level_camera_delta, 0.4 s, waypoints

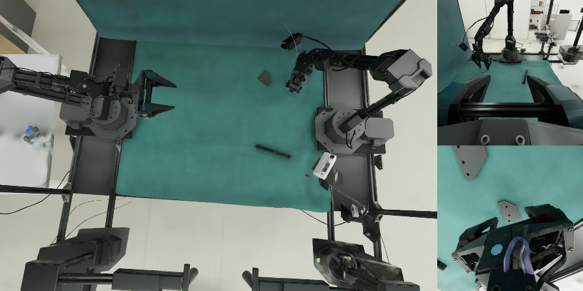R 330 1025 490, -1 100 0, 50 0 86, 65. L -150 769 323, 100 5 -7, -7 -1 -100, 65. Camera 1048, 0 98 21, 100 0 0

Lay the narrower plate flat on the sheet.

R502514497499500499500 L500500500
